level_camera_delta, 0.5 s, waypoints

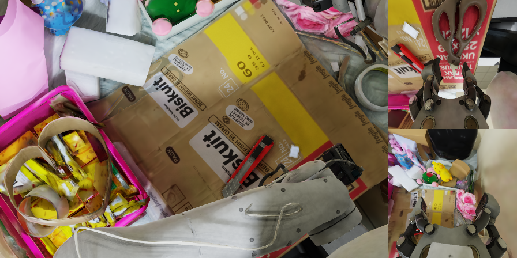R 180 699 380, -51 57 65, 77 -3 63, 121. L 182 923 16, 3 100 2, 54 0 -84, 48. Camera 968, 0 99 17, 100 0 0

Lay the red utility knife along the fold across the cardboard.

L429492581512462484501
